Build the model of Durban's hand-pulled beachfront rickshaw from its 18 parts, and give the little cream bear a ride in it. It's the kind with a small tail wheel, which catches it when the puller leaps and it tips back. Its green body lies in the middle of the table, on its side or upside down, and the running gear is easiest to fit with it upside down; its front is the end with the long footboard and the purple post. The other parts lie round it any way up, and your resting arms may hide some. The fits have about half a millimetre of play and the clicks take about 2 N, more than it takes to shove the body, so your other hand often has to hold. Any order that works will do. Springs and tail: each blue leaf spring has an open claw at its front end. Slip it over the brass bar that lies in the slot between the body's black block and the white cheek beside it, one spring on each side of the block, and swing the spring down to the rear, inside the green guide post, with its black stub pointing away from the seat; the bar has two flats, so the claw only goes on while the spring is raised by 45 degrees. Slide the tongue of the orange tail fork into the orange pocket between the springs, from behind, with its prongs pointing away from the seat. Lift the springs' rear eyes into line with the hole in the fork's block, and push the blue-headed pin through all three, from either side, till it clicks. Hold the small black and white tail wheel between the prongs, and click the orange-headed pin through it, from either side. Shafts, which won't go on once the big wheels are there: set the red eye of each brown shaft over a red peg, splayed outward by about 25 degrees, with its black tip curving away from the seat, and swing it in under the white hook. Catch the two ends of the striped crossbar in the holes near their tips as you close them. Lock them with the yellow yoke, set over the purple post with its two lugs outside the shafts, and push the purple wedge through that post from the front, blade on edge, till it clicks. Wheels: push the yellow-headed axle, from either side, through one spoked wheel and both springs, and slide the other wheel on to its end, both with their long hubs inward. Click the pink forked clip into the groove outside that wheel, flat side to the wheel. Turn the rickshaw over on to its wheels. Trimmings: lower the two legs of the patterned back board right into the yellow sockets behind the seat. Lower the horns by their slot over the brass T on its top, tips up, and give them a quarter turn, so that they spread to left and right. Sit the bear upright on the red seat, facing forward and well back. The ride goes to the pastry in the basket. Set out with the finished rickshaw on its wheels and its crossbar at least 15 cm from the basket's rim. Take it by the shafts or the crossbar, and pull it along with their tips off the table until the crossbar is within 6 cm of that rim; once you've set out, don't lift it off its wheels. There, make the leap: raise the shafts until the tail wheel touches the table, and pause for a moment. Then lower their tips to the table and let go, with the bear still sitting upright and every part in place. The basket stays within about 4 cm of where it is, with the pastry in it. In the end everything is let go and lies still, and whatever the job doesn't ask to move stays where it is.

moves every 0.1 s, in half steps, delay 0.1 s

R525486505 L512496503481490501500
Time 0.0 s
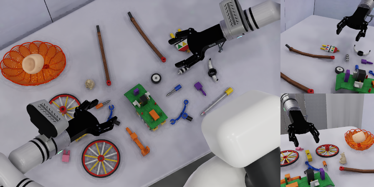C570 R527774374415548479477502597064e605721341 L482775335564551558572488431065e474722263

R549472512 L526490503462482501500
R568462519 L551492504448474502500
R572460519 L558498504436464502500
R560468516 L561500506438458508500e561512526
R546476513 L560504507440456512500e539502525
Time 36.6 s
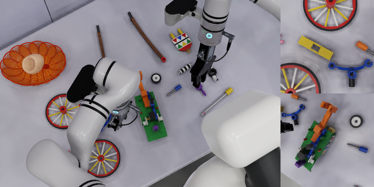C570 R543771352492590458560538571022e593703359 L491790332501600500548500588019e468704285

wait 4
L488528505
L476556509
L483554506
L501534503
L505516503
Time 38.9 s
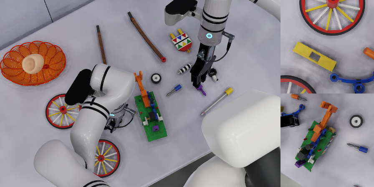C570 R542771351491590459562538569022e593704358 L488800333501600499548500588010e470707285

R418488455494548522494 L504490493
R402486446490562525494 L502490492
R394484439486564529495 L503476490
R393484441483562529500 L503460488
R406484448482554527500 L506456485501510487491
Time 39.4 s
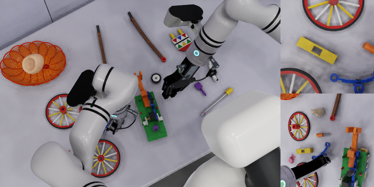C570 R519767340455583467578555530016e599717346 L489796331501600499548500588010e468706283

R419486453481546524500 L507458483501520470491
R439490465485534519500e519524451 L506448473503528455491
R455494474488524514500e524512475 L513436470505534443491
R480498491494512506500 L512432468510534439491
R496500500 L515430467515532439491
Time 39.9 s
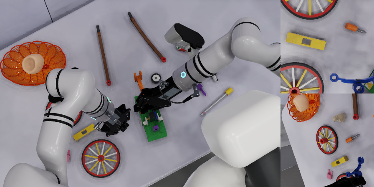C570 R503764331433570475572569498016e602726332 L493783326536593498567476571010e459703275

Re519490523 L515438470514526448491
Re523486532 L514446476513520454491
L514458483511516465491
L511468488509510473491
Re515490518 L507480495505506487491
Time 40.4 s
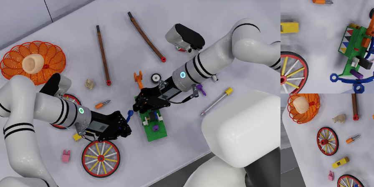C570 R502764331432569475572569496016e604724334 L496771319569572497563442551010e456701272

Re516488521 L503492499
L503496502
L502496501
hold
hold
